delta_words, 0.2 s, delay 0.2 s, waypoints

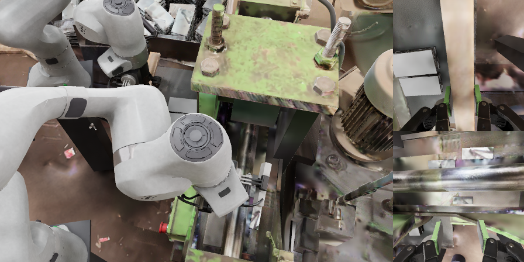R 42 716 259, 13 98 16, -22 18 -96, 56. L -170 846 600, 1 100 -3, -99 2 15, 36. Camera 974, 0 87 49, 100 0 0

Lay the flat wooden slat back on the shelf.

R right 12 down 22 tipnear 9 ccw 2 tipleft 7 open 7 L down 55 away 20 ccw 1 close 36
